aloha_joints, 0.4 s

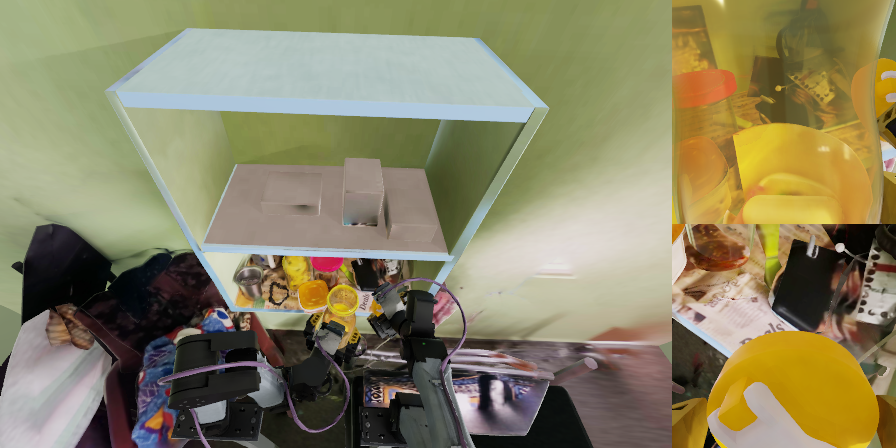R joints -3 48 24 -19 -16 -36, 265 -196 130, 72 25 -64, 52 -81 28, 79. L joints -76 99 18 73 -53 -3, 210 -59 134, 92 -38 -9, -38 -92 -5, 88. Camera -105 -44 886, 67 0 -74, 3 -100 3
[-1.321, 1.736, 0.315, 1.281, -0.927, -0.059, 0.94, -0.047, 0.836, 0.426, -0.328, -0.285, -0.623, 0.85]

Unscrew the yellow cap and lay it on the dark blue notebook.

[-1.336, 1.696, 0.341, 1.193, -1.000, -0.116, 0.68, 0.088, 1.081, 0.365, 0.085, -0.061, -0.144, 0.60]
